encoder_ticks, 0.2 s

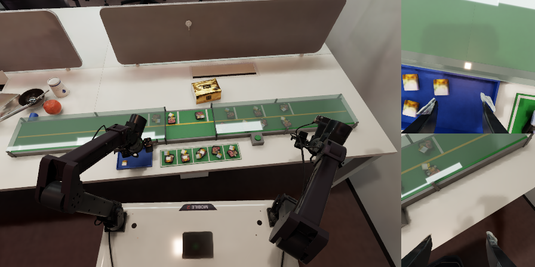R joints -35 51 48 -46 -7 -6, 225 -434 167, 57 -28 -77, -44 -90 0, 57. L joints -18 79 48 -42 -10 -29, 278 241 44, 28 7 -96, 22 -98 0, 52. Camera -166 0 866, 54 -2 -84, -3 -100 1
1652,2624,2589,1525,1972,1979,57,1844,2950,2599,1575,1936,1716,52

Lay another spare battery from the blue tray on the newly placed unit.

1652,2624,2589,1525,1972,1979,58,1877,2935,2585,1583,1947,1743,53
